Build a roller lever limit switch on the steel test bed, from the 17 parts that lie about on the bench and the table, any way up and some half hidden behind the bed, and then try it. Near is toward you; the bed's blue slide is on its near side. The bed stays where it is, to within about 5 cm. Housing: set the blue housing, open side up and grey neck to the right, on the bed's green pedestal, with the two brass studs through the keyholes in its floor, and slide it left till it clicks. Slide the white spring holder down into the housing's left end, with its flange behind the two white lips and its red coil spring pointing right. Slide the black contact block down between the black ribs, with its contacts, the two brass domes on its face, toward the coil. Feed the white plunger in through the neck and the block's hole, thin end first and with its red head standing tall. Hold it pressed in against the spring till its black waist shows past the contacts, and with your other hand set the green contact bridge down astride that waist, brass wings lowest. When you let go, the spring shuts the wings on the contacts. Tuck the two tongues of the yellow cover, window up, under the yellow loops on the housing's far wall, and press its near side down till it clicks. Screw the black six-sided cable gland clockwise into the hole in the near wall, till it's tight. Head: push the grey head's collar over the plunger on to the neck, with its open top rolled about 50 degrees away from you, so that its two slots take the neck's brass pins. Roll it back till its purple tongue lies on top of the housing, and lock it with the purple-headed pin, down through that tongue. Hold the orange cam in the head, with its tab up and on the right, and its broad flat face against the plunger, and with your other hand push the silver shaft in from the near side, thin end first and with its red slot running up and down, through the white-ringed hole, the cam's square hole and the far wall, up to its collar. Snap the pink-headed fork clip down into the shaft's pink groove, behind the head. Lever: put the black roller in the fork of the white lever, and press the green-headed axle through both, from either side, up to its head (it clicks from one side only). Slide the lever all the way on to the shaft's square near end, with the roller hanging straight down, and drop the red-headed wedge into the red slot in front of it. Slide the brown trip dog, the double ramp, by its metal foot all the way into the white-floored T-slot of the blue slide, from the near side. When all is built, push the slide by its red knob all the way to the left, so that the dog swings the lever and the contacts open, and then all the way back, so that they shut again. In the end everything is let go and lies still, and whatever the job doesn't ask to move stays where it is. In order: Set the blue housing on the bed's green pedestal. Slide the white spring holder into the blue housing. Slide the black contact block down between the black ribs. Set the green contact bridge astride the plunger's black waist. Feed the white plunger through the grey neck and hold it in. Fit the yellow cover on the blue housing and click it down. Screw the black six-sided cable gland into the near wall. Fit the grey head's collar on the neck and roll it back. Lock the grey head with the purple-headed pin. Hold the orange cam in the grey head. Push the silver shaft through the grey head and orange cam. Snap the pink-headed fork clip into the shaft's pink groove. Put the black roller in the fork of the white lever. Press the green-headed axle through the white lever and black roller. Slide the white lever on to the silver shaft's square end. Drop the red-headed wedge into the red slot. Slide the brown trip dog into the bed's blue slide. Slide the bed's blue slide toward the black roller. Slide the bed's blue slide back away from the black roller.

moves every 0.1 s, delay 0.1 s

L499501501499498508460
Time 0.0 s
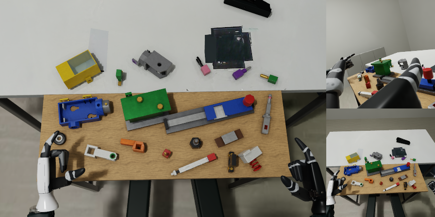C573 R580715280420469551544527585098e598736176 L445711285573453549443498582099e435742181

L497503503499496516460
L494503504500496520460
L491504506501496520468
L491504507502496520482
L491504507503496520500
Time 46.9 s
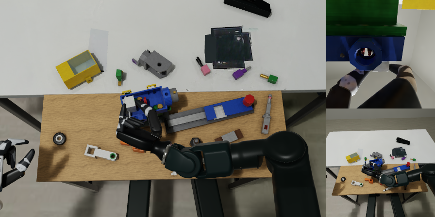C573 R480718317473498596404502473023e572694278 L425698285584501554456444570016e377684193

R500498500500500500518
R499495501501500501505
R499495501
R499496500
R499497500
R500498500
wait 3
R503499490499500501500
R507500479498501502500
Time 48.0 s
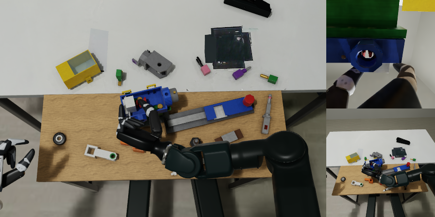C573 R480718316473499596404503473042e572694277 L425698285584501554456444570016e377684193

R511501477492503507505
R515504483487505510505
R520507487484507512500
R523508487483507512500
R526509488483507512500
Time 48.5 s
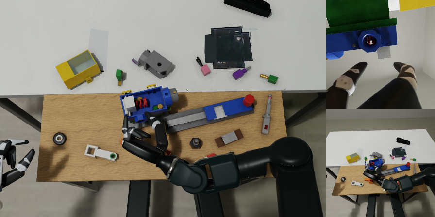C573 R484717308478508597403487479044e575699275 L425698285584501554456444570016e377684193

R527509489484507512500
R529510490484507512500
R530510489483507511500
R531510490483507511500
R530509491483507512500
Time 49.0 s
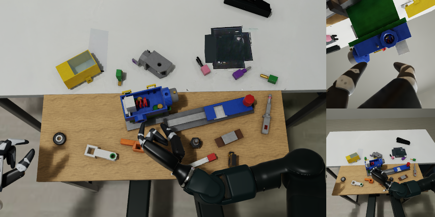C573 R496718302484532594408460498044e586706268 L425698285584501554456444570016e377684193

R531510491483507512500
R532510491484507511500e527516477
R533510491484508511500e527516475
R532512490483508511500
R532513489483507511500
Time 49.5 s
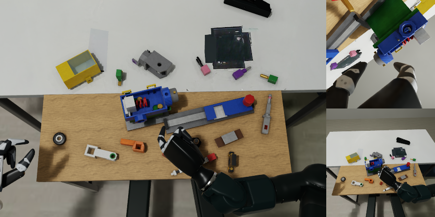C573 R508719299484549586419444517044e596712261 L425698285584501554456444570016e377684193

R532511491484507511500e527514470
R533511491484507511500e526516466
R532514488483507511500
R531515487482507511500
R531510490484507511500e523510465
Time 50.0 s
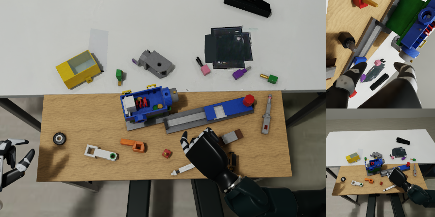C573 R522723294480569569437436545044e608717247 L425698285584501554456444570016e377684193

R531508492485507511500e522511462
R530514488483506511500
R529516487482506511500
R531510492484508511500e519504464
R531510492485508511500e515507462
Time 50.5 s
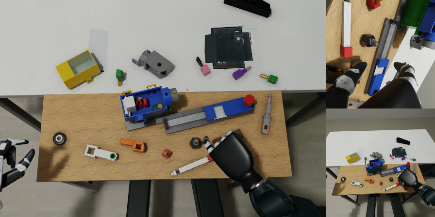C573 R535725291469579552458439567044e617719234 L425698285584501554456444570016e377684193

R527515488483506511500
R526517487482506510500
R530511493485508510500e510503466
R528510493485507511500e505507465
R523516489483506512500
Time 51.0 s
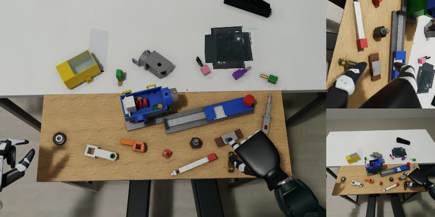C573 R546726288458583538476450583044e623719221 L425698285584501554456444570016e377684193

R520517488482506511500
R522514492484507510500e500505475
R521512495484508511500e496509477
R515515492483507511500
R507513493489503507500
